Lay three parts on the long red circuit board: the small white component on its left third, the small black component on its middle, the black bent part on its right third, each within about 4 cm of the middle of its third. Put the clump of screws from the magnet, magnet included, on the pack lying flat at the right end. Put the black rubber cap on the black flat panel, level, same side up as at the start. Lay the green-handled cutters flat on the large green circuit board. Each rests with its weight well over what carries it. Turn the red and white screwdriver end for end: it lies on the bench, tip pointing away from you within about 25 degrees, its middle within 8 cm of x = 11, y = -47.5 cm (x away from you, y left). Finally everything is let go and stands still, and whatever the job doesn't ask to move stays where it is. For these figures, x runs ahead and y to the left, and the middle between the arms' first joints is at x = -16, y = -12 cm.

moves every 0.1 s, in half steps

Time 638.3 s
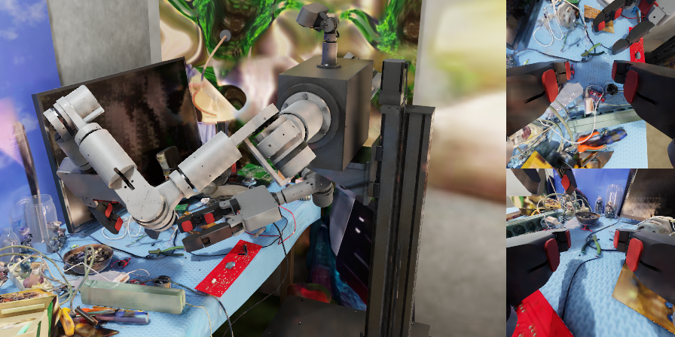C520 R451701661407529479478498597106e530649746 L422679624524582553592498461106e446625541

R497502499e527532498
R499504498498504501500
R498504496498504501500
R497502497500504500500
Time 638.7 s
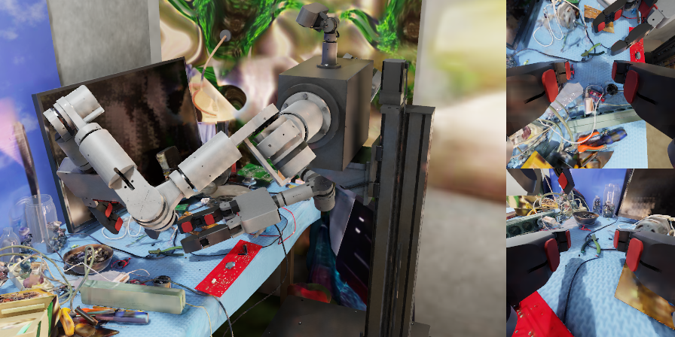C520 R450702660406529482481499598106e534653745 L422679624524582553592498461106e446625541

R497502497500504500500e522522491
R497502497498506501500e527526493
R495500498
R497504499500504500500
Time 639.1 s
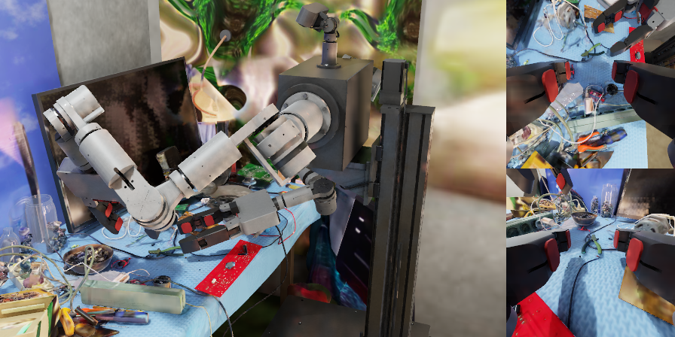C520 R450702660405528485484499599106e538656743 L422679624524582553592498461106e446625541

R497502499500504500500
Re521518494
Re520518501
hold
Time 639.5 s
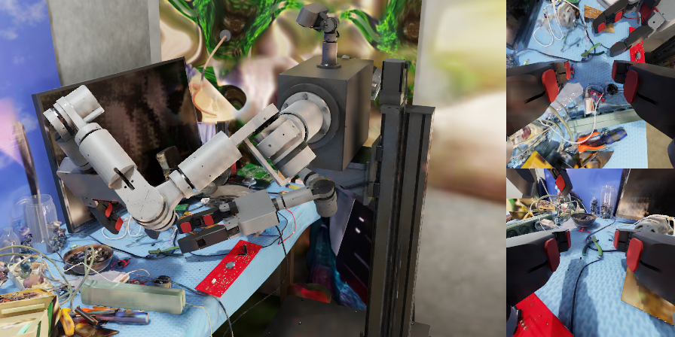C520 R449702659405528486485500599106e540658742 L422679624524582553592498461106e446625541

hold
hold
hold
R494508496
R489512494501502497500
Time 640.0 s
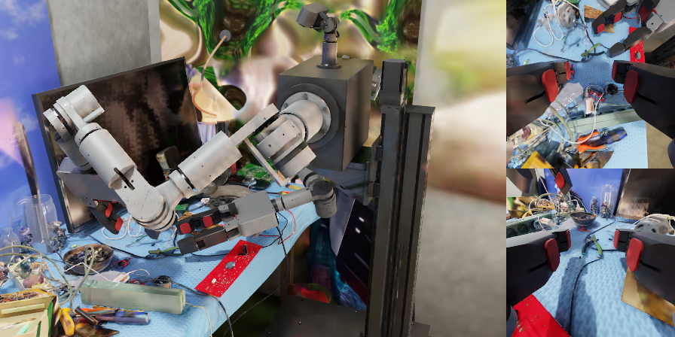C520 R448703660405529487486499599106e540659742 L422679624524582553592498461106e446625541

R487514495
R490512496e512510502
R490510496499500498500e513514505
R496506495
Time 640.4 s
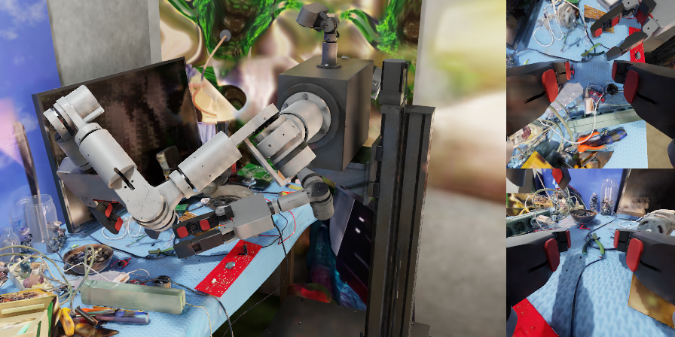C520 R446705658405530487486500599106e542660740 L422679624524582553592498461106e446625541

R497506497
R495508498
R496510500501500497500
R497508499e513512505
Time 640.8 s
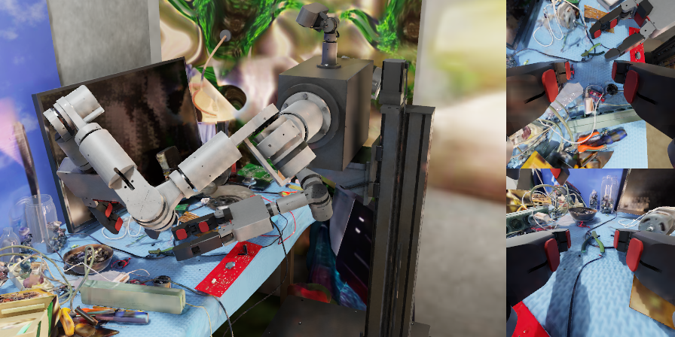C520 R445707658406531487487499599106e542660740 L422679624524582553592498461106e446625541

R497508499e517516506
R498506496
R497506499
R498506501
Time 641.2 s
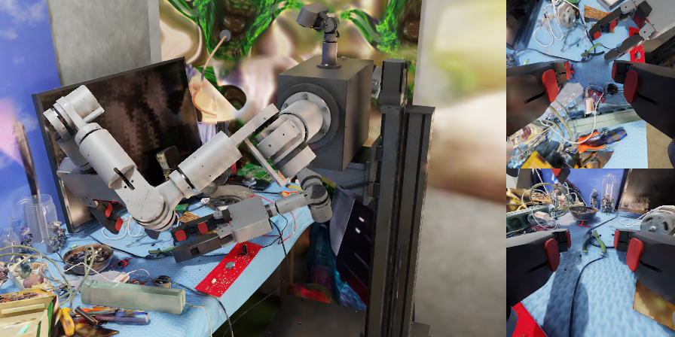C520 R445708658406531487486499599106e545662740 L422679624524582553592498461106e446625541

R500506500
R500506500e515512505
R500506500e517514504
R500504500
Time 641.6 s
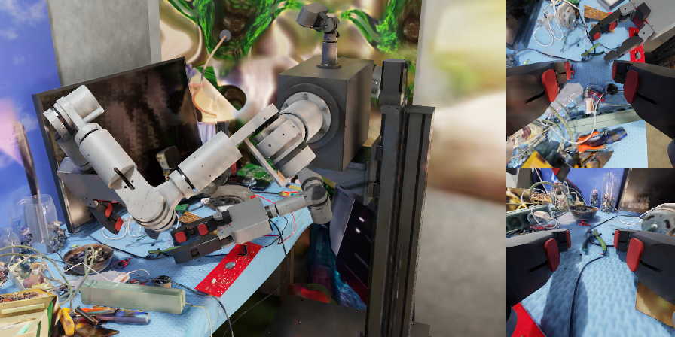C520 R445709657406531487486500599106e547663740 L422679624524582553592498461106e446625541

R500504500
R499504498
R500504500
R500504500
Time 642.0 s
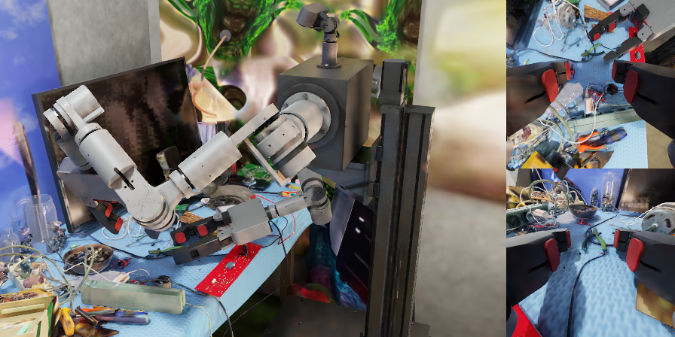C520 R445710658406531487486499599106e547663740 L422679624524582553592498461106e446625541

R500504500
R500504500e510508504
R500506500e510508504
R502506499
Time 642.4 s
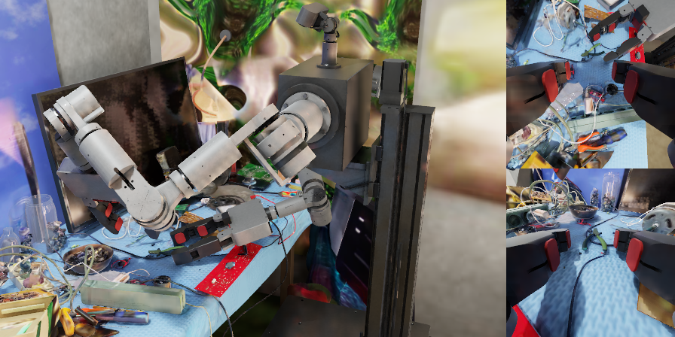C520 R444710657406530487486499599106e548664740 L422679624524582553592498461106e446625541

R500506500
R500504500
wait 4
R502500499
R502498499
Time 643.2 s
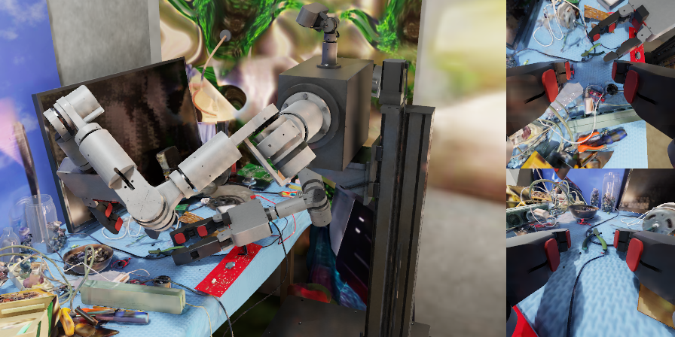C520 R444710657406530487486498599106e548664740 L422679624524582553592498461106e446625541

R503500501
R505502502
R505502502
R505502502
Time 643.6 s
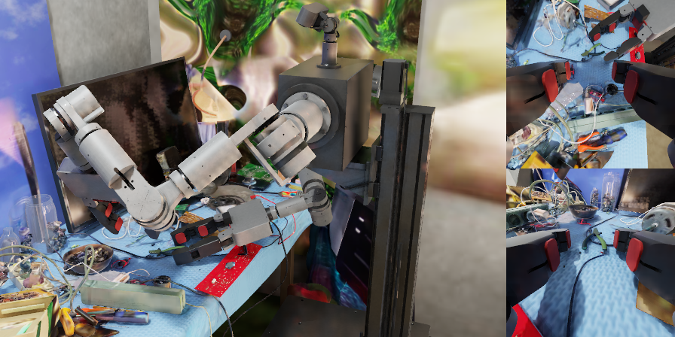C520 R445710658406530487486499599106e548665740 L422679624524582553592498461106e446625541

hold
hold
hold
hold
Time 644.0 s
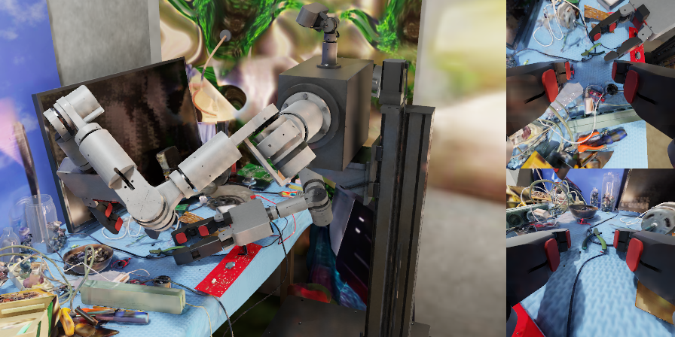C520 R445710658406530487486499599106e549665741 L422679624524582553592498461106e446625541

hold
hold
hold
R500502504500500500460
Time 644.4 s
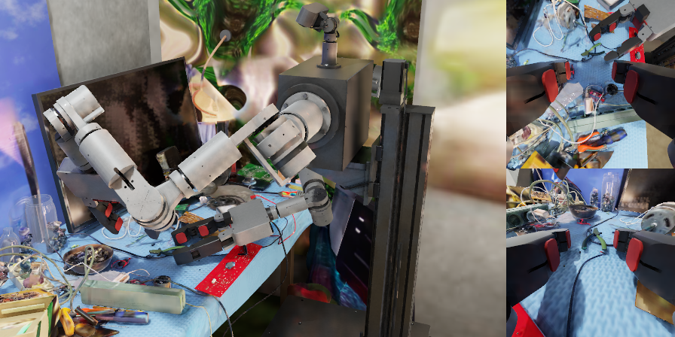C520 R445710658406530488486499599084e549665741 L422679624524582553592498461106e446625541

R499504507500500500460
R500506504500498500460
R500504504500500500460
R499504503500500500461
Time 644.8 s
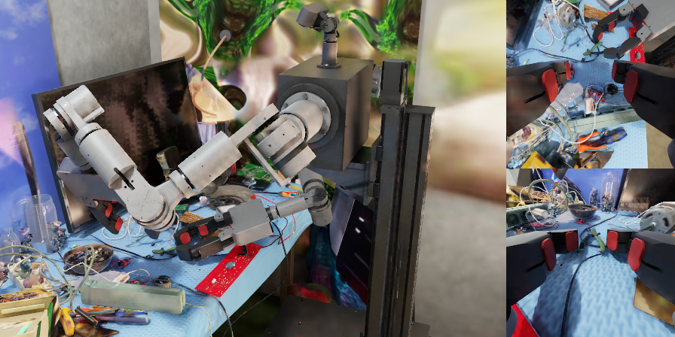C520 R445710659406530487486499599037e548665742 L422679624524582553592498461106e446625541

R500506500500500500476
R500506500499500498479
R502504499497500499480
R502504499498500501480
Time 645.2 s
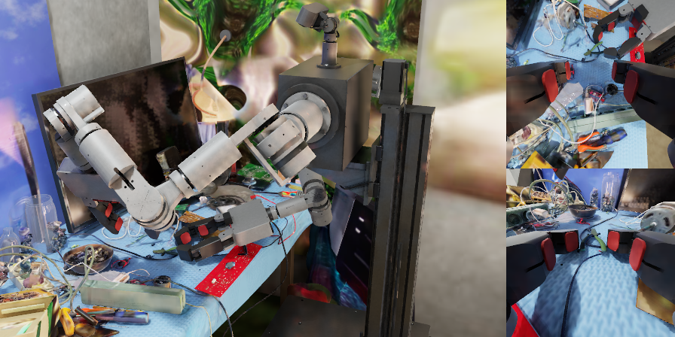C520 R445711659405530487485499599034e548665742 L422679624524582553592498461106e446625541

hold
hold
hold
R500500500
R500496500
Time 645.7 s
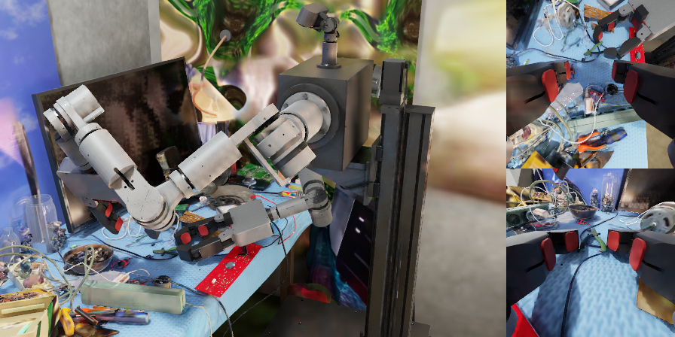C520 R445710659405530487485499599034e549665742 L422679624524582553592498461106e446625541

R500492500
R500490500
R500484500
R500478500
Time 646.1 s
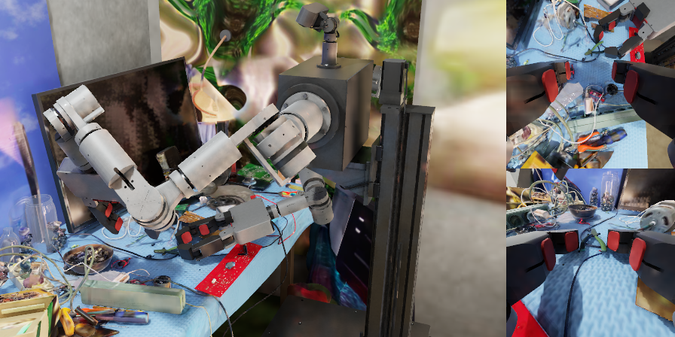C520 R446710659406531486486500599034e548665742 L422679624524582553592498461106e446625541

R500474500
R498470501
R498480501
R498492501
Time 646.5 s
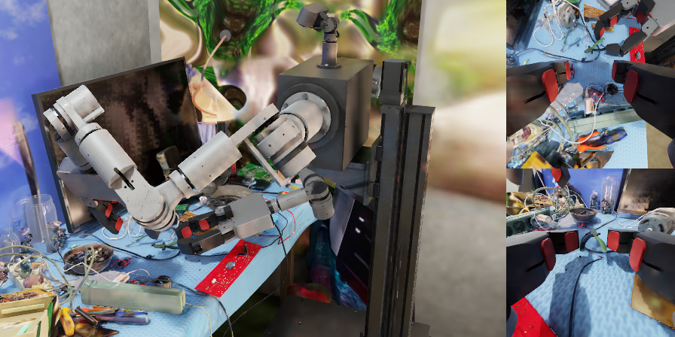C520 R446706658406531486486500599034e547664743 L422679624524582553592498461106e446625541

hold
hold
hold
R501490491502488499490
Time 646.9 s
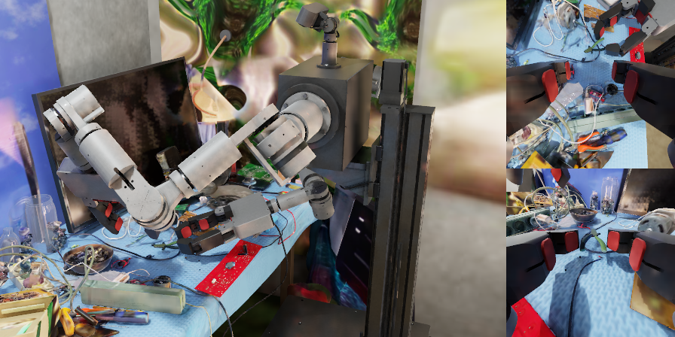C520 R446705658406531485484500599034e547664744 L422679624524582553592498461106e446625541

R501482482500476500490
R498486490500484500490
R499492492502482499490
R502494484500474500490
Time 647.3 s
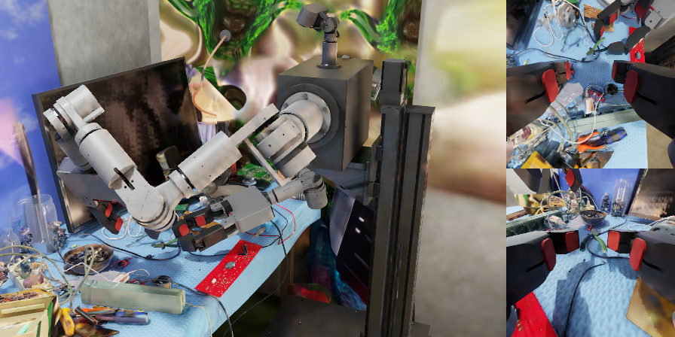C520 R446702656409532473472500596034e542662754 L422679624524582553592498461106e446625541

R498496484501472502490
R501498480501472502490
R500502483500470500490
R500500478500470500490
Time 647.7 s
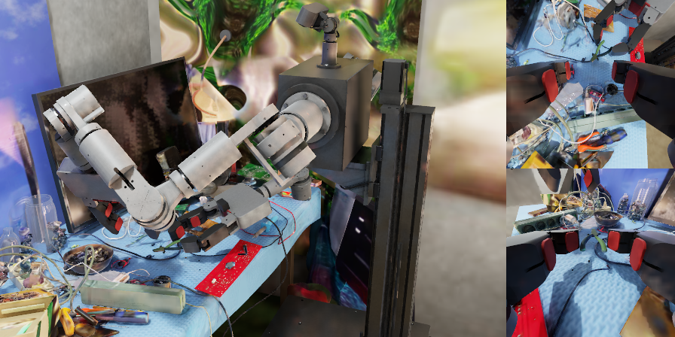C520 R446702651418531452450500586034e535653772 L422679624524582553592498461106e446625541

R500502483503472501490e464442556
R499502481501472502490e467440546
R497504482500470500490
R499504481500470500490
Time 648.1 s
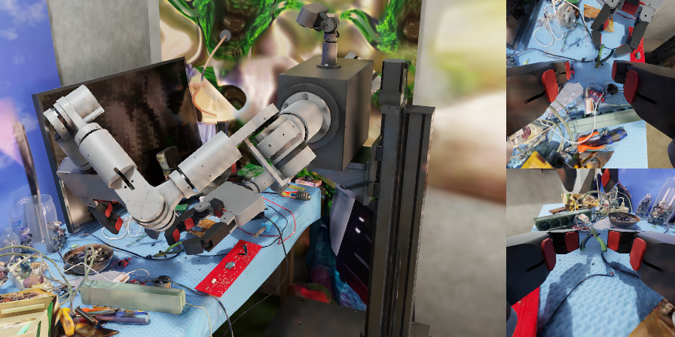C520 R446702647430531436432501574034e529642782 L422679624524582553592498461106e446625541

R501508480502470499490
R498508484503472501490
R498508486501470502490e474456504
R498510486501470502490e444416475
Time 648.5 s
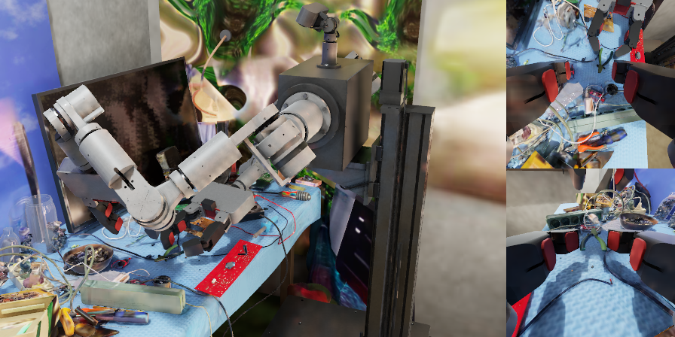C520 R445704644443531424420502560034e526635785 L422679624524582553592498461106e446625541

R499514487503468503490e435400451
R504516488503468503490e445414438
R503510490503476503490e463440446
R505506491503488503490
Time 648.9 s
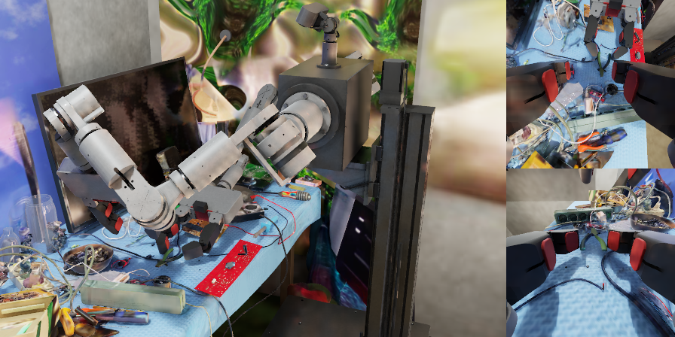C520 R444706643456531416411499546034e517622776 L422679624524582553592498461106e446625541

R500506494
R500510496
R501508497
R501506497
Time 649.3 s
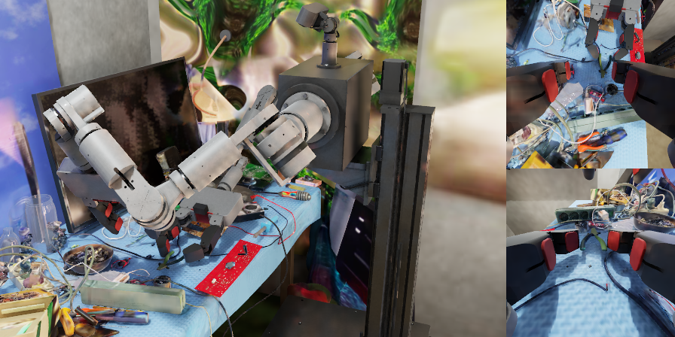C520 R444708642457531416411499546034e516622774 L422679624524582553592498461106e446625541

R500506496
R501504497
R499504498
R499506498
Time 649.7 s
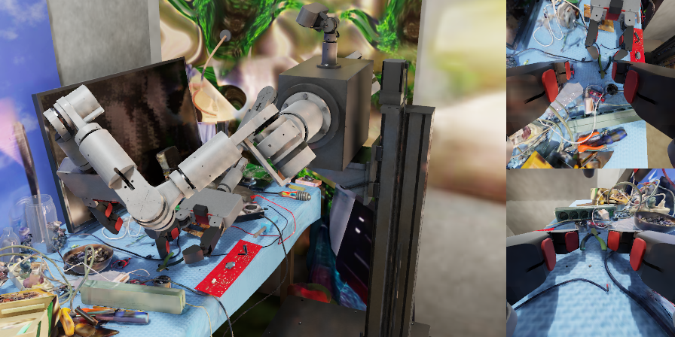C520 R444709641456531416411499546034e517623773 L422679624524582553592498461106e446625541

R502506499
R502504499
R500504500
R498506501
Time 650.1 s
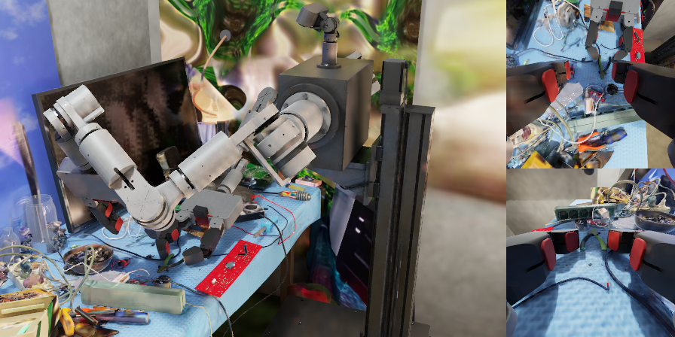C520 R444710641456531416411499546034e517624773 L422679624524582553592498461106e446625541

hold
R501502497
R501504497
R500506500
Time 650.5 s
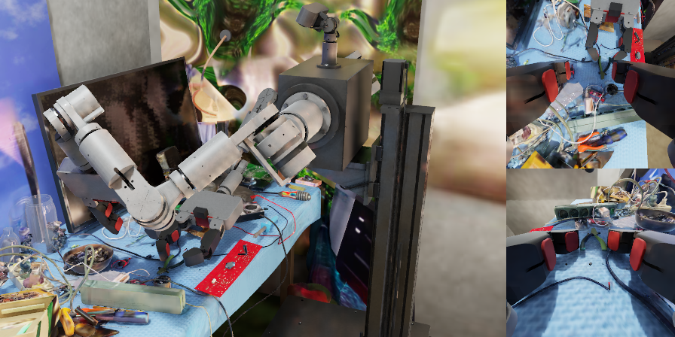C520 R444711641456531416411499546034e517625772 L422679624524582553592498461106e446625541

R500506500
R500504500
R500504500
hold
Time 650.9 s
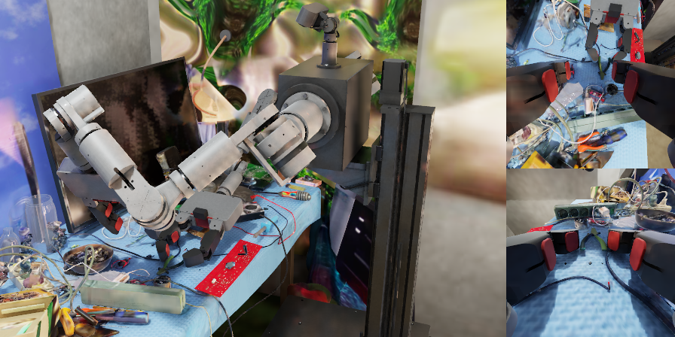C520 R444711641456531415411499546034e517625772 L422679624524582553592498461106e446625541

hold
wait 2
R500498500500500500540
R500496500500500500540
R500494500500500500540
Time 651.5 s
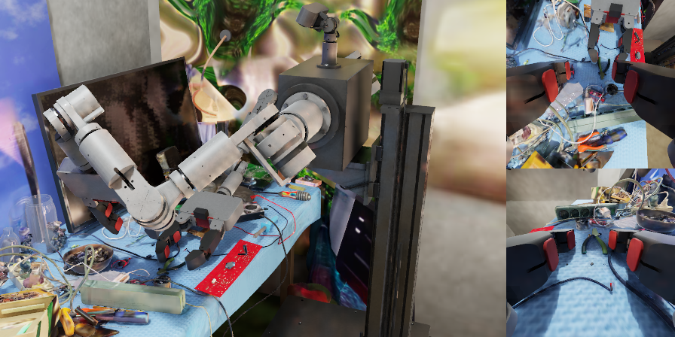C520 R445711640457531415411500545066e517625772 L422679624524582553592498461106e446625541

R500492500500500500540
R500490500500500500540
R500490500500500500515
R498486501500500500527
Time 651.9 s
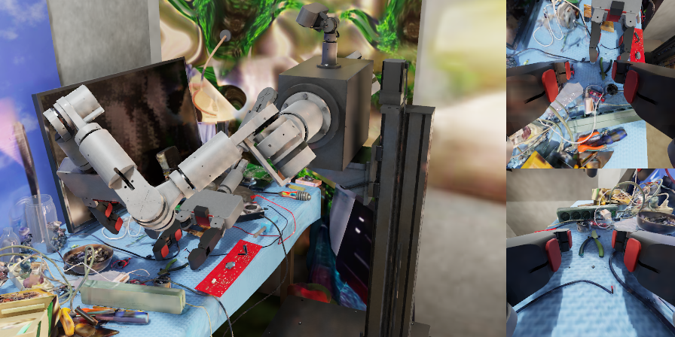C520 R445709640457531415411500545106e517624772 L422679624524582553592498461106e446625541

R498484501501500502505
R500480500
R498478501
R494486496
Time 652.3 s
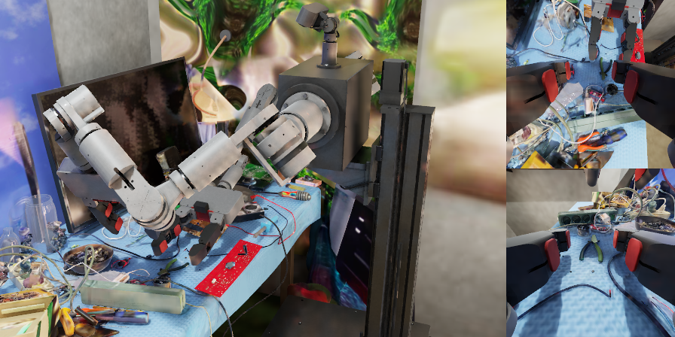C520 R445705640457531415411499545106e516621774 L422679624524582553592498461106e446625541

R490494491498500501500
R491496489
R492496490
R497498493
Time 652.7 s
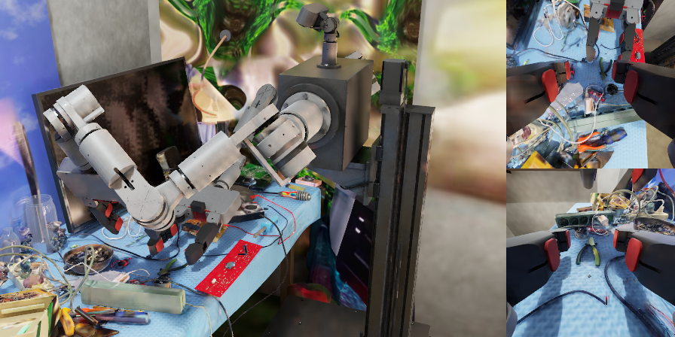C520 R443704638456530415411500546106e516621772 L422679624524582553592498461106e446625541

R496498495
R495498493498502501500
R494498491
R494498491
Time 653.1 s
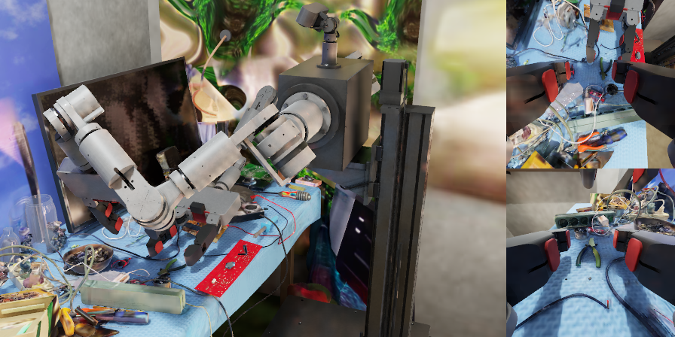C520 R442704637456530415411500546106e516622771 L422679624524582553592498461106e446625541

R495496493
R496498495
R496498495
R496498495499500503500
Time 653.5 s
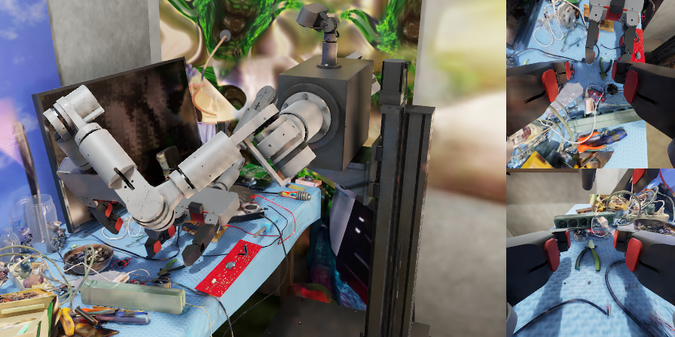C520 R441703636456529415411500546106e515622770 L422679624524582553592498461106e446625541

R496498495
R497500497
R498498496
R498498496
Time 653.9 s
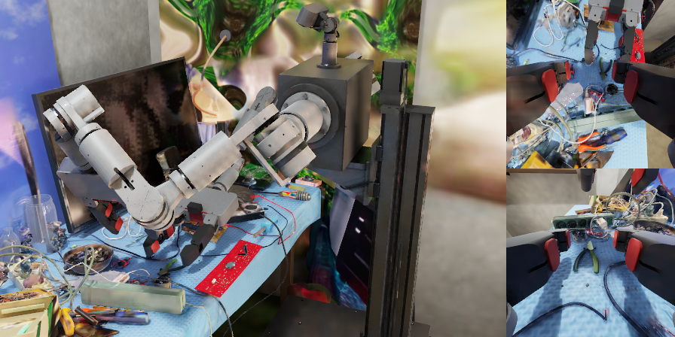C520 R440703635455528415411499546106e515622769 L422679624524582553592498461106e446625541

R497500497
R496498495
R498498494
R498500496498500501500e503512501
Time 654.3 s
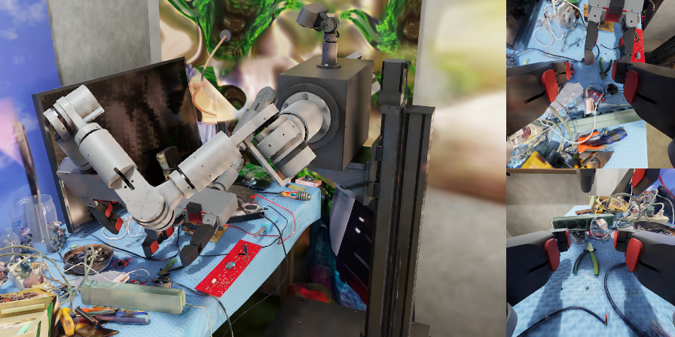C520 R439703634455528415411499546106e515623768 L422679624524582553592498461106e446625541

R497498497e503512503
R498500496
hold
hold
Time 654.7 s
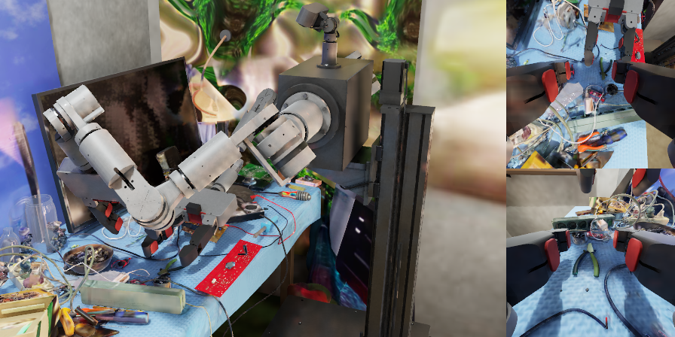C520 R439703634455527415411499546106e516624768 L422679624524582553592498461106e446625541

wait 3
R500506496500504500466
R500514494500506500466
R503518492500506500514
R502514495500504500509
